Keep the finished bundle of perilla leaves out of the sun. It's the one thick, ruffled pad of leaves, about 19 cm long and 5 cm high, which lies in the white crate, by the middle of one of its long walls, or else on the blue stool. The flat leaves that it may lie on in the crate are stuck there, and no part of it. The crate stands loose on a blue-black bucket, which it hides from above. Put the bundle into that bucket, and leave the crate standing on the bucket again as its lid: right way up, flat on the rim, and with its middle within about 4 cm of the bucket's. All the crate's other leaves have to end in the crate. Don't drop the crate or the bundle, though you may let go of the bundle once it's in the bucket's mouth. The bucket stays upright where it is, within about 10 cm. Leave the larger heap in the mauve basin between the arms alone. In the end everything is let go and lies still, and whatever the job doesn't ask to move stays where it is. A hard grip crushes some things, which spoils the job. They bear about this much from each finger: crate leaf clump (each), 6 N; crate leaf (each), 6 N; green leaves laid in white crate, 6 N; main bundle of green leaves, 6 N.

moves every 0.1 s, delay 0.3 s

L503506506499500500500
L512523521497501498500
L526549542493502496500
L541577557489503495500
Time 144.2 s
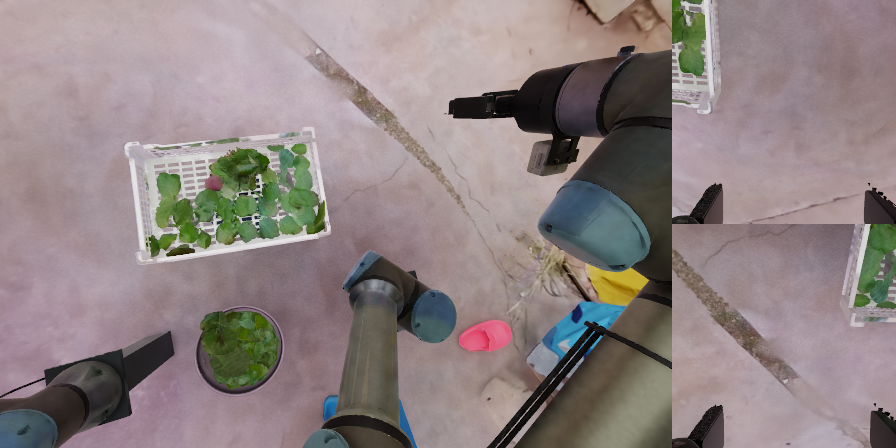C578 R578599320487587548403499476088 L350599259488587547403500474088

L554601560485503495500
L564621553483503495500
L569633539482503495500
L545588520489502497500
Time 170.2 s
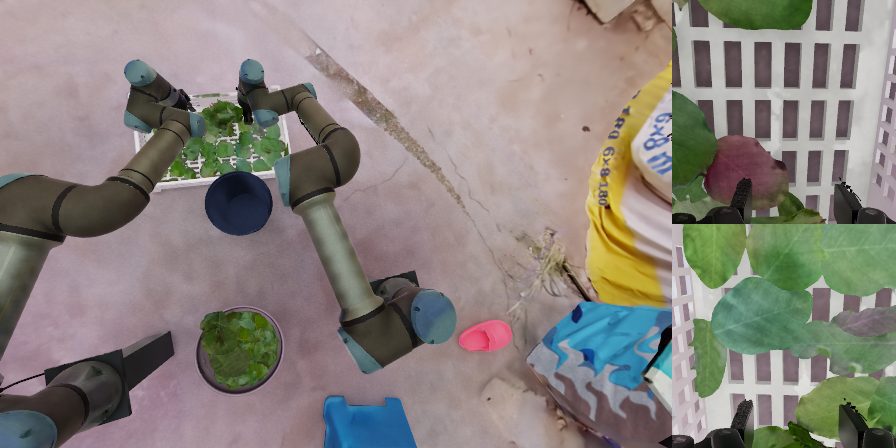C578 R453787404479598504518508402055 L406787395518598511481492598055

R489497496 L512498500
R494492497 L508492499
R498486497 L503486498
R498483500 L503482501
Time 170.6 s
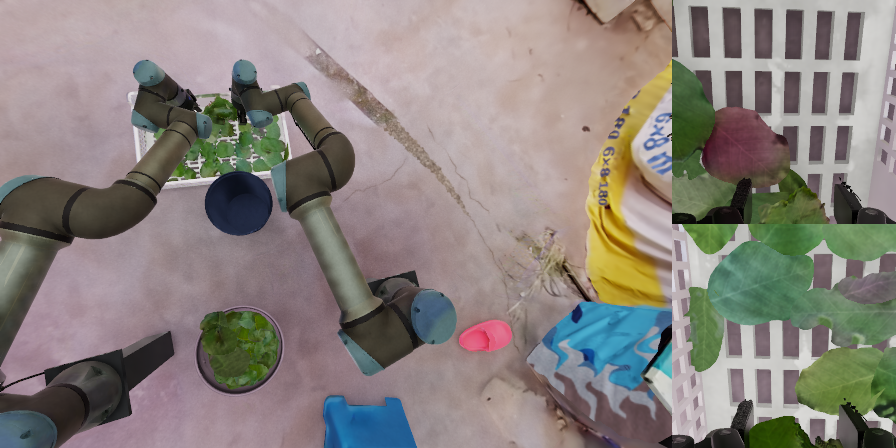C578 R448787403479598504518508402055 L412787396518598511481492598055

R499483500 L501483501
R499483500 L501483500
R499483500 L501483500
R499483500 L501483500
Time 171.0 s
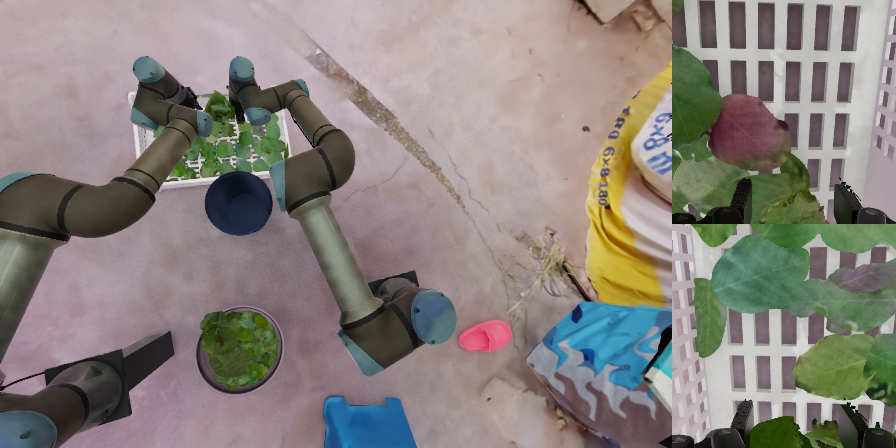C578 R447783402479598504518508402055 L413782396518598511481493598055

R499483500 L501483501
R499483500 L501484500
R500484499 L501484499
R500483499 L501483499
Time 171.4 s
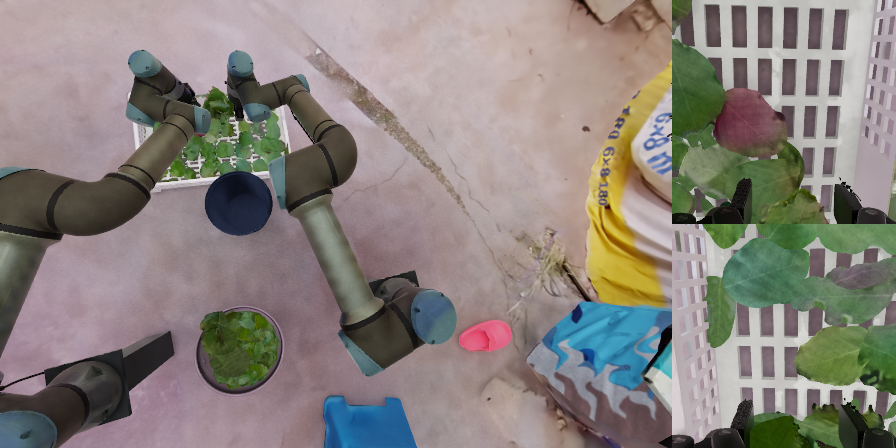C578 R447777403479598504518508402055 L413776396518598511481492598055

R500483499 L501483500
R499486500 L501486501
R499493500 L501493500
L501498500
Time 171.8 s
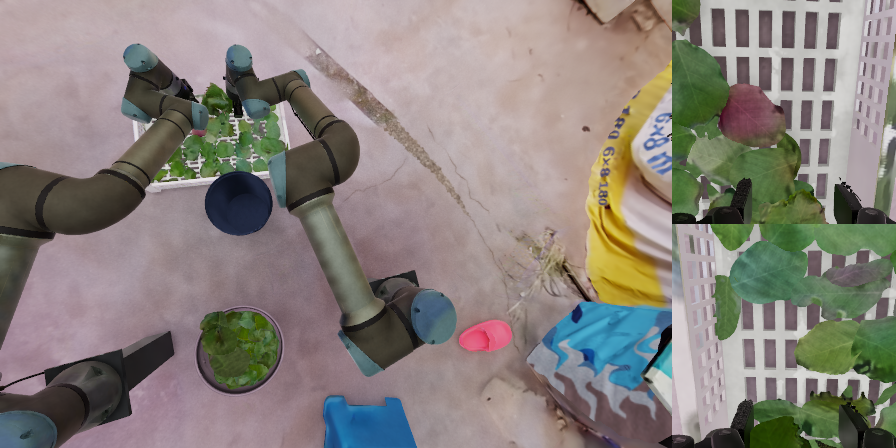C578 R447771402479598504518508402055 L413771396518598511481493598055

hold
hold
hold
hold
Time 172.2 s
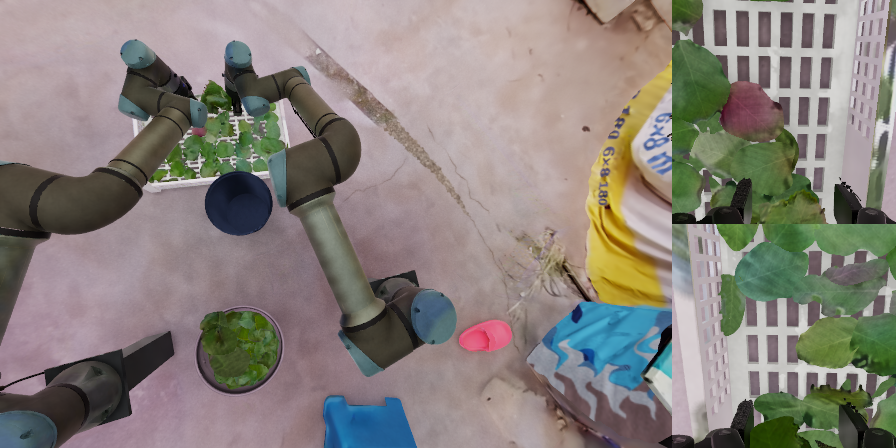C578 R447768402479598504518508402055 L413768396518598511481493598055

R501496496 L502496495
R503492491 L503492491
R504488488 L503488488
R503488489 L503488489
R503488489499499500500 L504488489
R503488489 L504488489
R503487488 L504487489500501500500
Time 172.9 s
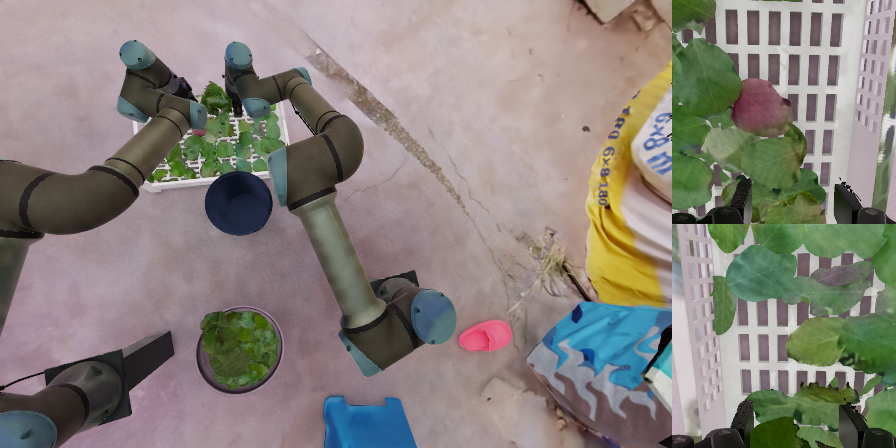C578 R448766399479598504518508402055 L414765393518598511481493598055

R503488489 L503488488
R503488488 L504488489
R504488489 L504488489499500499500
R504488488 L504487489
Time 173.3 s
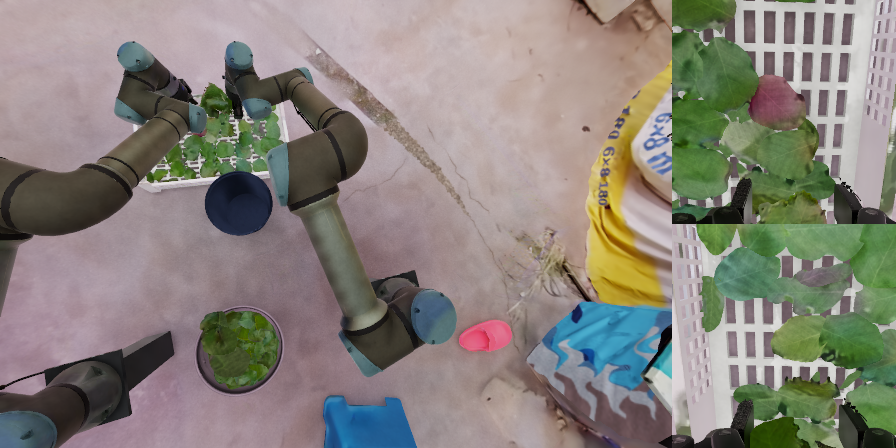C578 R449762395479598503519507402055 L415761389518598511481493598055

R503488489 L504487488
R503488488 L504488488
R503488489499500500500 L504488488
R504488489 L504488489
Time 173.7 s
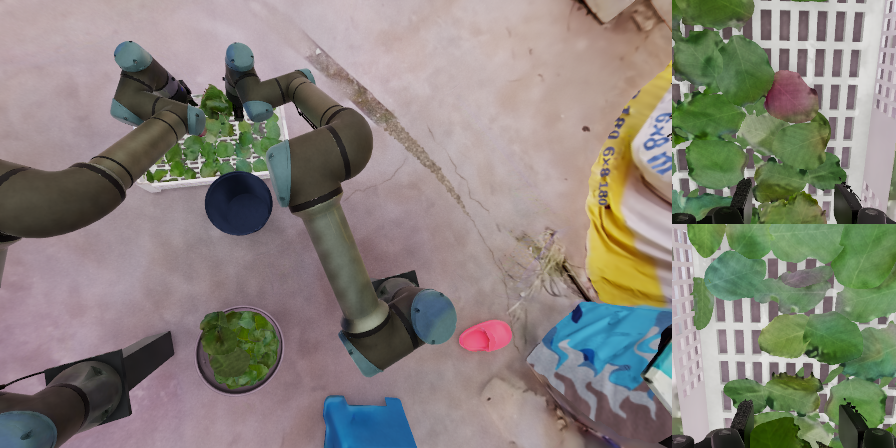C578 R450758391479598503519507402055 L416757385518598510481494598055

R504488489 L503488489
R504488488 L504488489
R503489488 L503489488
R503489487 L504489487499500500500
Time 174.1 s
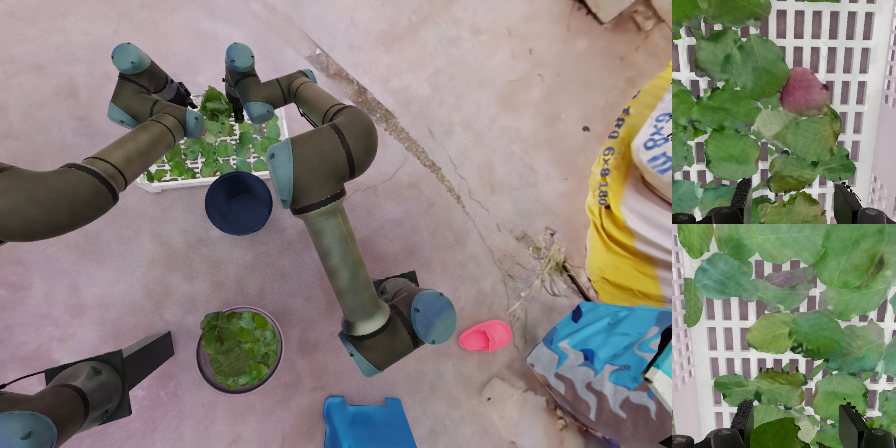C578 R452754387480598502519506402055 L418753381518598510481494598055

R504489487 L504489487
R504489488 L504489487
R504489488499500500500 L504489488
R504489488 L504489488
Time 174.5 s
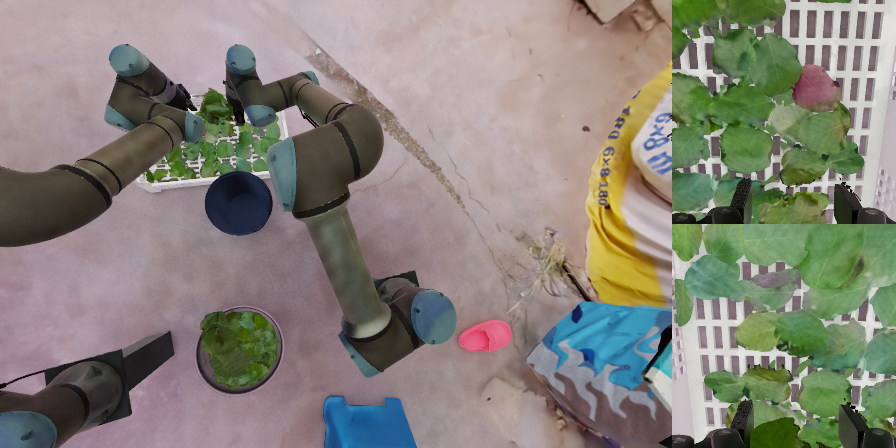C578 R453750383480598502519506402055 L419750377518598509481494598055

R504489487 L504489488
R504491487 L504490487
R504492486 L504491487
R504492486 L505492486
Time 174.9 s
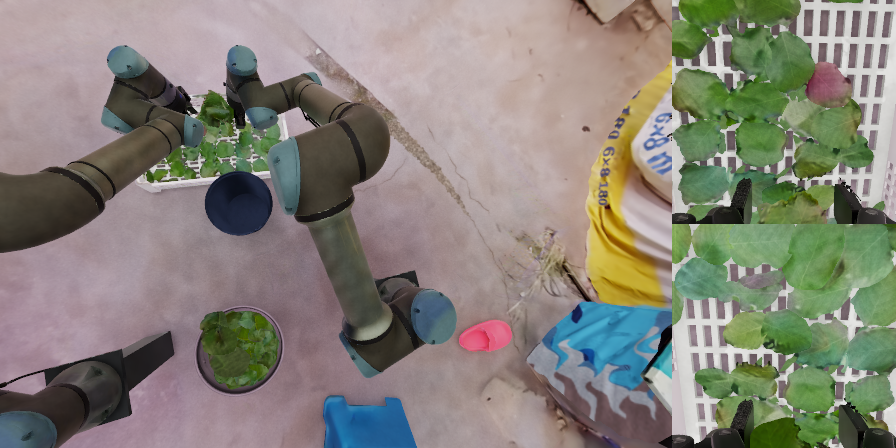C578 R454746378480598501519505402055 L421746372518598509481495598055

R504492486 L505492486499500500500
R504492486 L504492485
R504492486499500500500 L504492485
R504492486 L504492485
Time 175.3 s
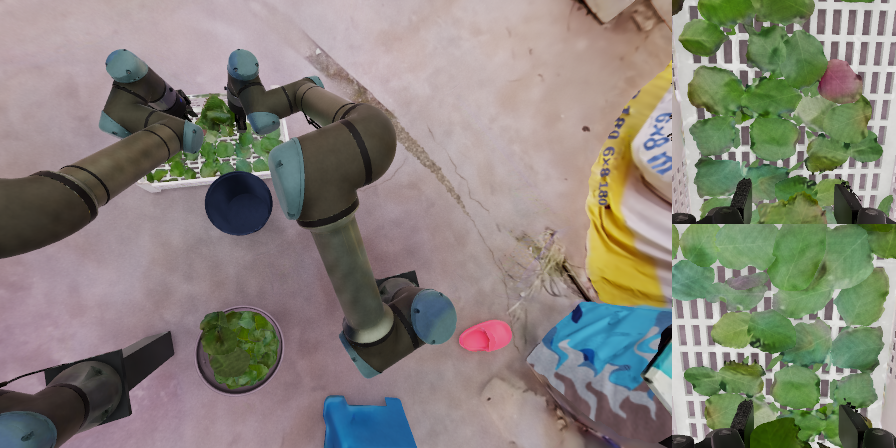C578 R456743373480598501519505402055 L422743367518598508481495598055

R504493486 L505493486
R505495484 L505495485
R505495484 L505495485
R505496484 L505495485
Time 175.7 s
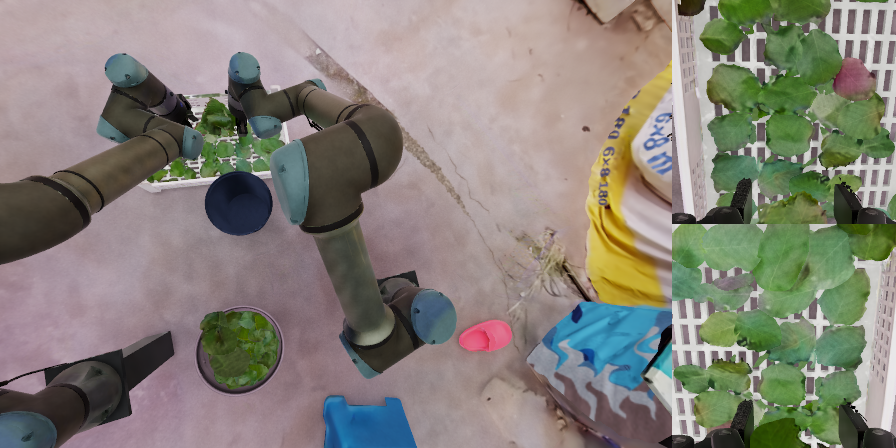C578 R458740368480598500519504402055 L424740362518598508481496598055

R505496485 L504495485499500500500
R505496485 L504496484
R505495485 L504496485
R504497485499500500500 L505497484
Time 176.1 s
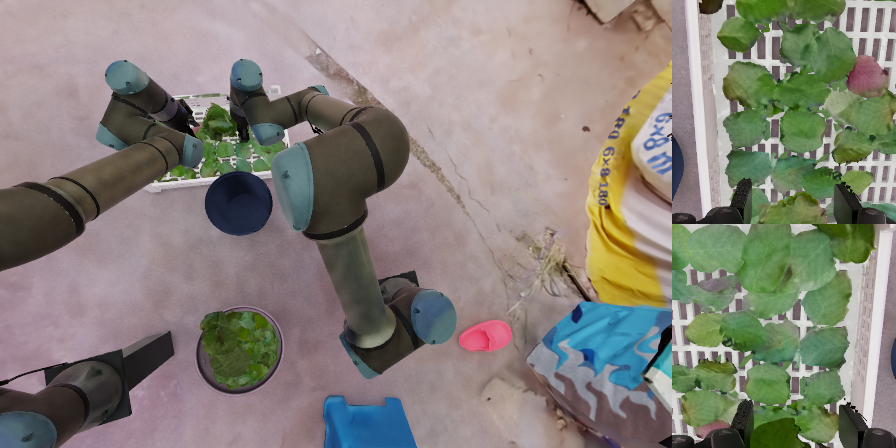C578 R459739363480598500519504402055 L426739357518598507481496598055

R505498485 L505498485
R505499484 L505499484
R505499483 L505499484
R504499484 L505499484
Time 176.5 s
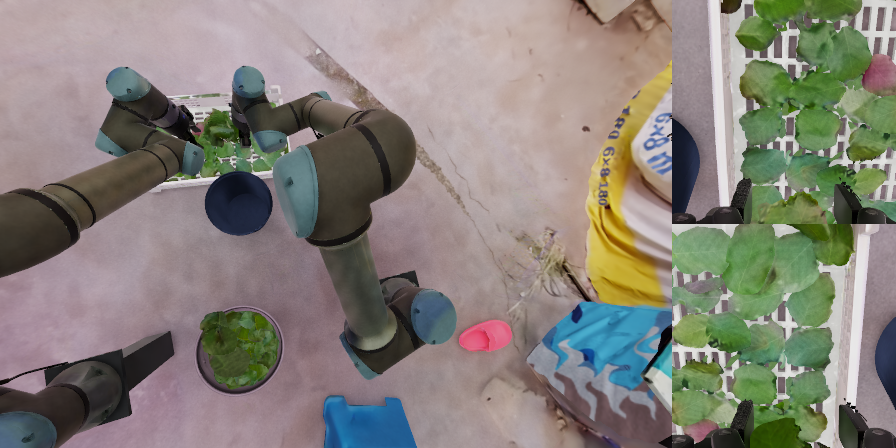C578 R461738357480598499519503402055 L428738351518598507481497598055

R505499484 L505499484
R505499484 L505499484
R505499484 L505499484499500499500
R504500485 L505499485
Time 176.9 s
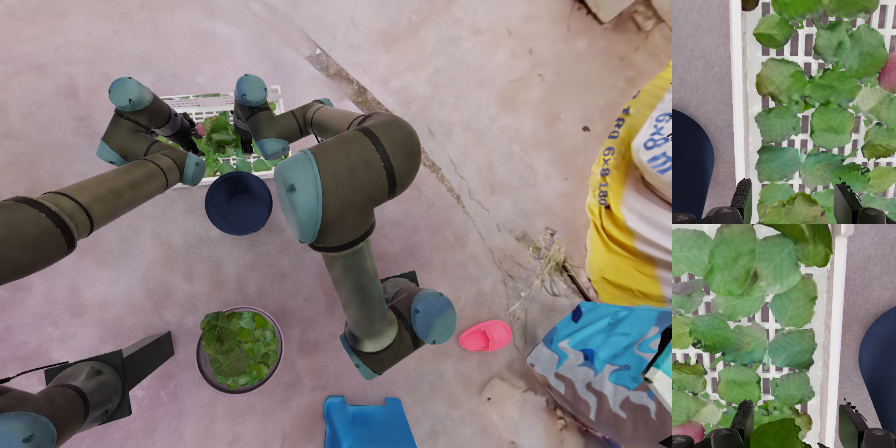C578 R463738352480598499519503402055 L430737345518598507481497598055

R505500485 L505499485
R505500484499500499500 L505500484
R505500484 L505500484
R505500484 L504500484
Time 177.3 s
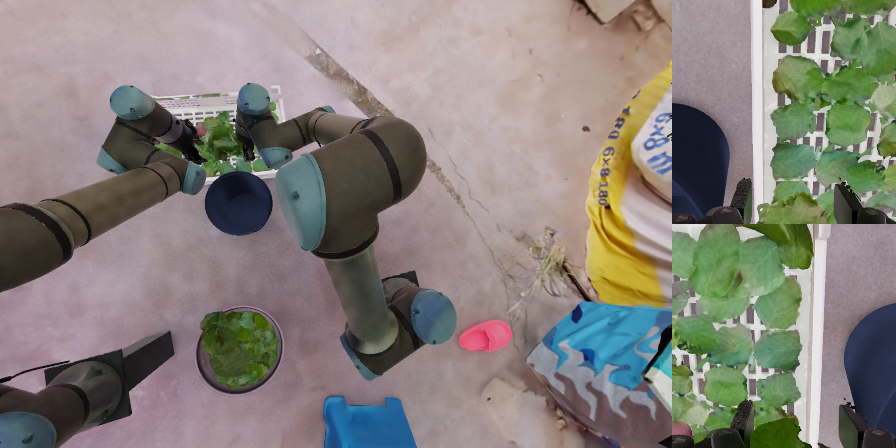C578 R465737346480598499519503402055 L431737340519598506481498598055

R505501484 L505500484
R505500484 L504500484
R505500484 L505500484
R505500484 L504500484
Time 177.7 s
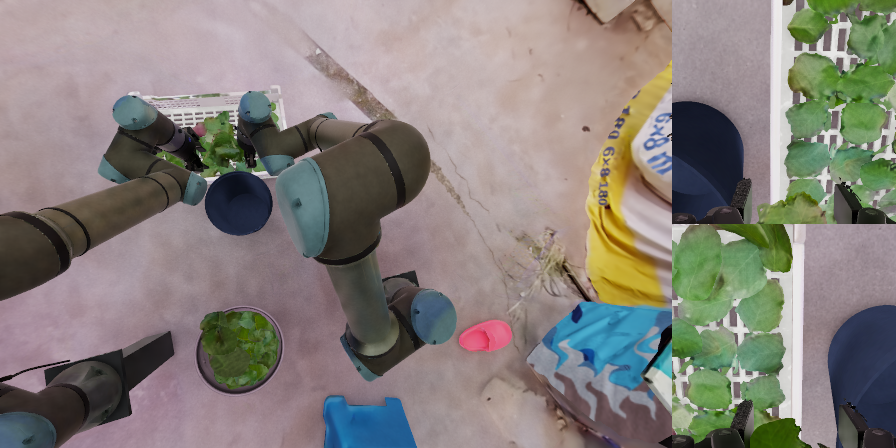C578 R467738340481598498519502402055 L433737334519598506481498598055

R505501484 L505500484
R505501484 L505501484
R506500484 L505500484499500500500
R506500485 L505500484
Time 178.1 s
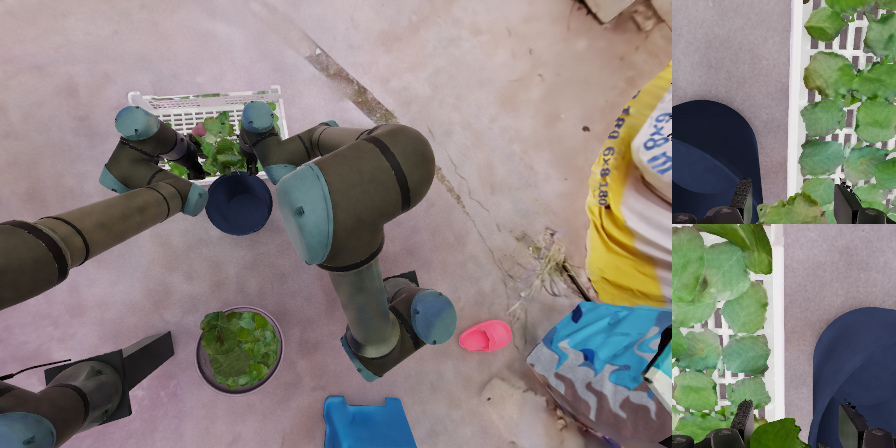C578 R468738334481598498519502402055 L435738329519598506481498598055

R505500485 L504500484
R505500484 L505501484
R505500484499500500500 L504500484
R505500484 L505500484
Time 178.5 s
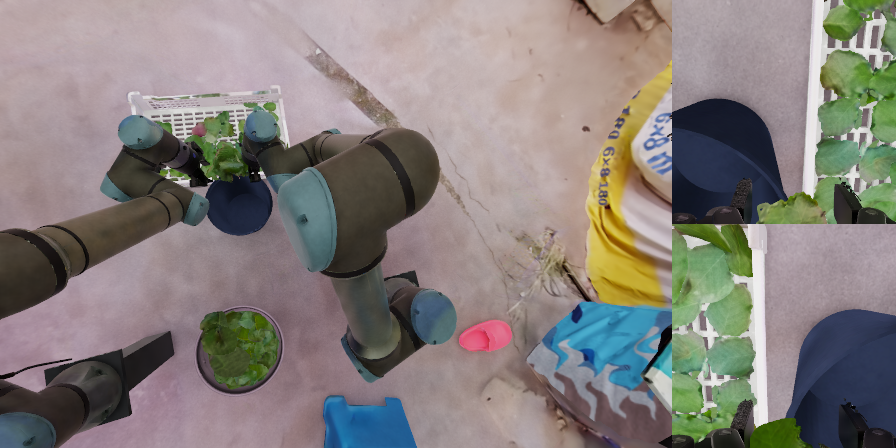C578 R470738329480598498519502402055 L437738323519598505481499598055

R505501485 L504500484
R505501484 L505501484
R505501484 L505500484
R505500484 L505500484
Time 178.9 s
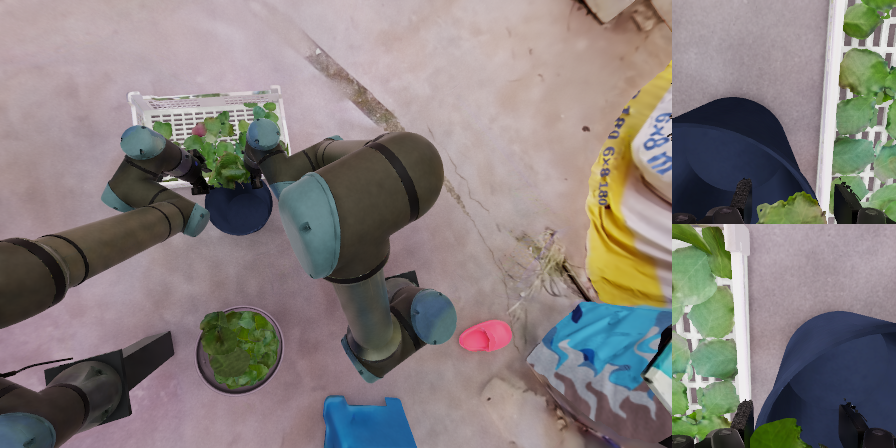C578 R472738323481598497519501402055 L439738317519598505481499598055

R505500484 L505500484
R505500484 L504500484
R505500484 L504500484499500500500
R505501485 L504501485
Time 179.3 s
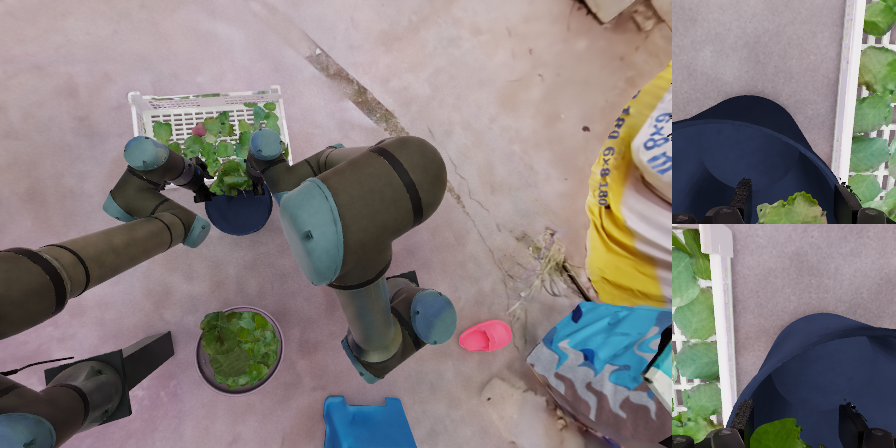C578 R474739318481598497519501402055 L441738311519598505481499598055

R505503485 L505503485
R505504485 L505504485
R505506485499500500500 L504506485
R504507486 L504507486
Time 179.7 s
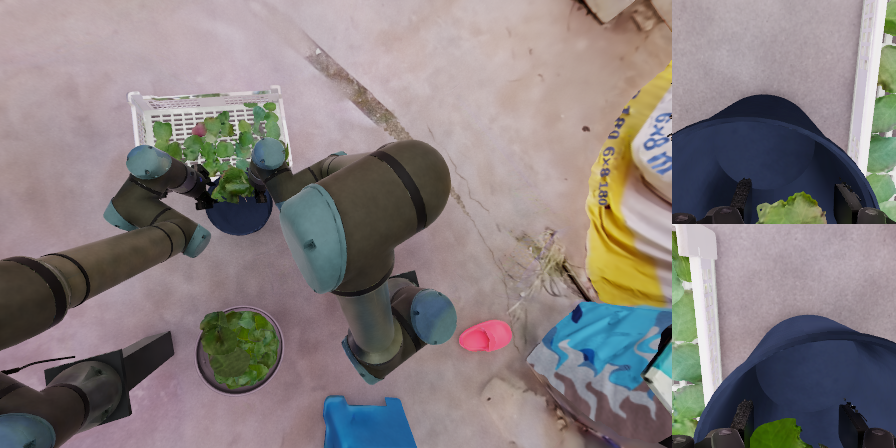C578 R476739312480598497519501402055 L443739306519598504481500598055

R503511489 L503511489
R503514490 L502515490
R503516491 L501516492
R502516493 L501517493
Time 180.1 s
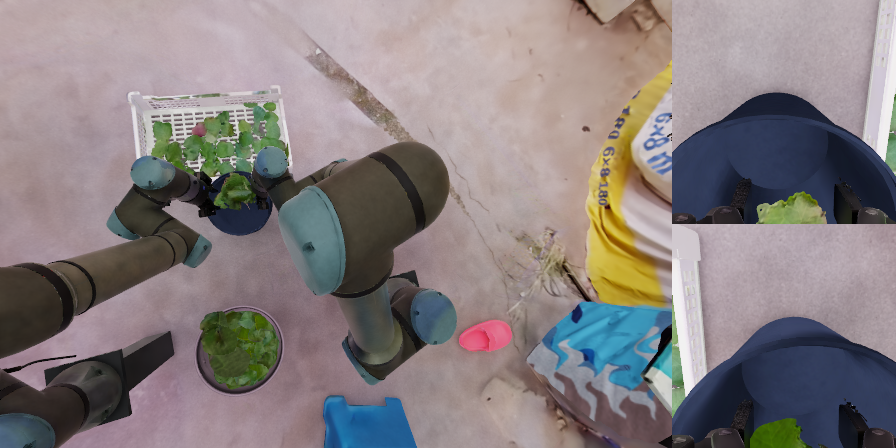C578 R477741307480598496519500402055 L445741301520598504481500598055

R502517496 L500517496
R502518498 L499518498
R501518499 L499518499
R501518500 L500518499
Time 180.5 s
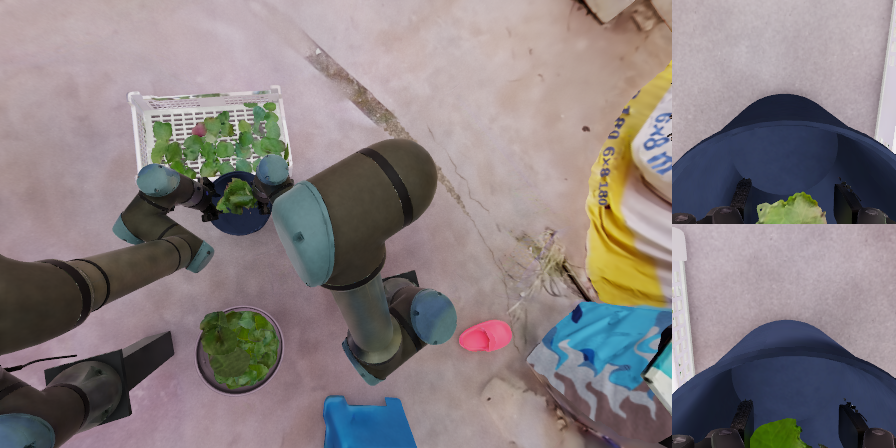C578 R478746305480598496519500402055 L445746299520598504481500598055

R500517500 L500518499
R501516500 L500515499
R502511500500501500517 L499510500499500500517
R503506500500500500517 L498506499499500500517
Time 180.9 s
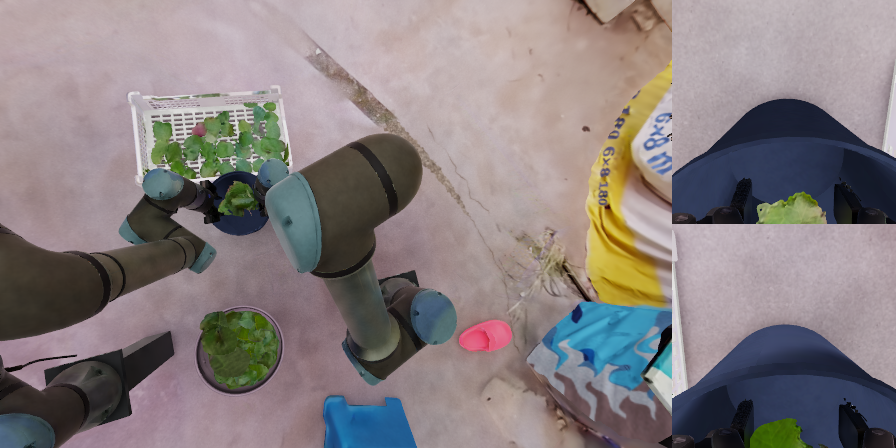C578 R478752304480598496519500402055 L445752298519598504481500598055

R503502500500500500531 L497503499500500500532
R504501500500500500517 L496501499500500500520
R505498500500501500514 L495498499500500500515
R506495500 L494496499
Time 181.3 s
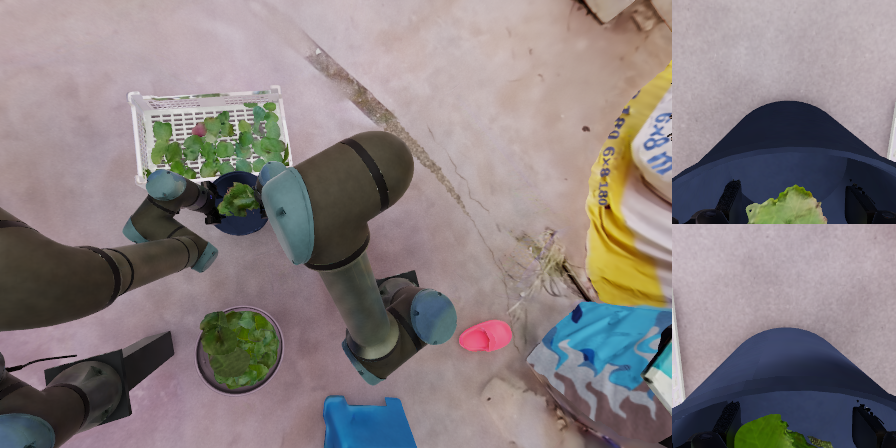C578 R479755304480598496519500402072 L445755298520598503481500598070

R505490501 L495489499
R504486501 L495486499
R504484501 L496483499
R504483501 L496484500
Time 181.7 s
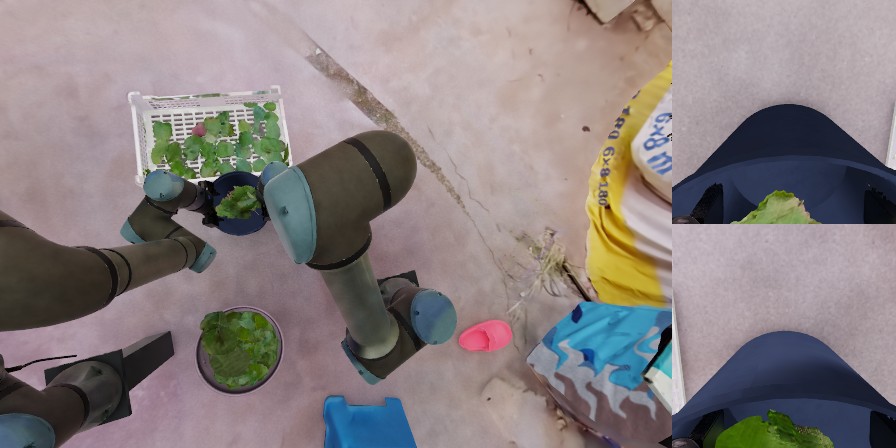C578 R480754304480598497518500402087 L444754298520598503481500598087

R504484501 L496483499
R504483501 L496484499
R504484500 L495483499
R504484501 L495484499
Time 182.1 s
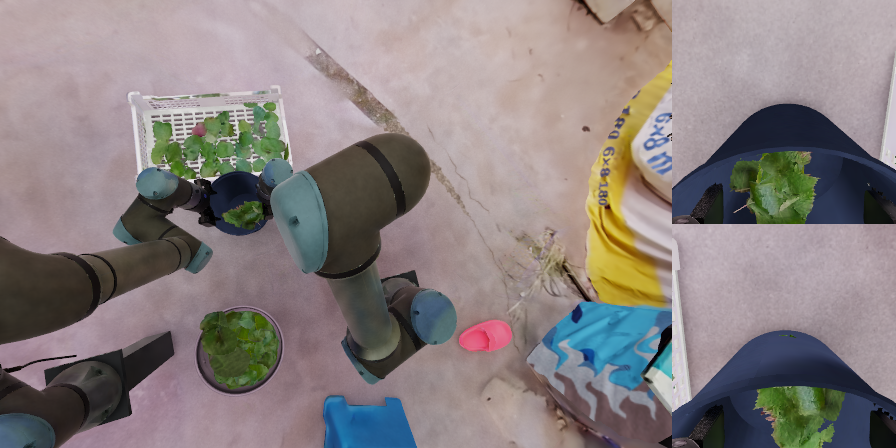C578 R481749305480598497518500402087 L443749298520598504481500598087

R504484501 L495484499
R505484501 L496484499
R505483500 L496484499
R504485501 L496485499
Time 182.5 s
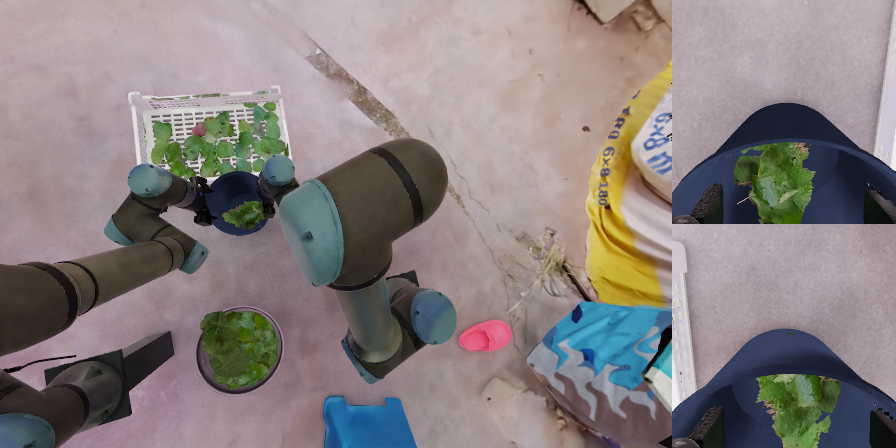C578 R482743305480598497518500402087 L442743297520598504481500598087

R502491501 L497491499
R502497501 L498496500
hold
hold
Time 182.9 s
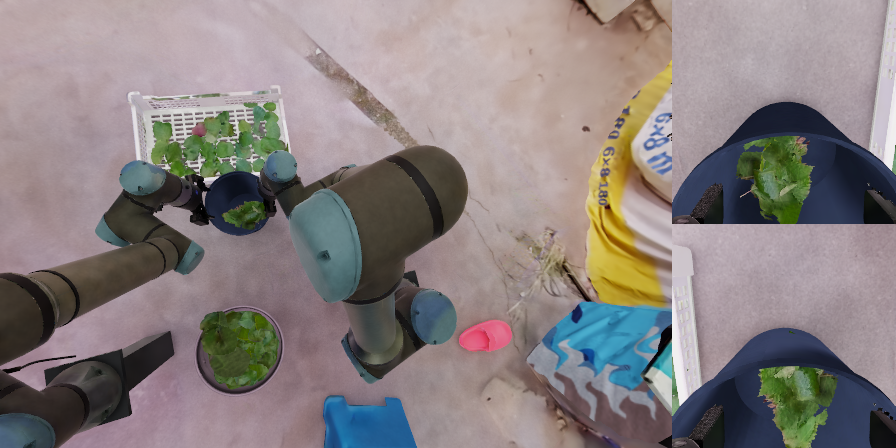C578 R483737305480598497518500402087 L441737297520598504481500598087

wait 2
L497501503500498500500
L492504513499492501500
L483507527497483502500
L473512541496475503500
L462514551495468503500
L452517558495463504500
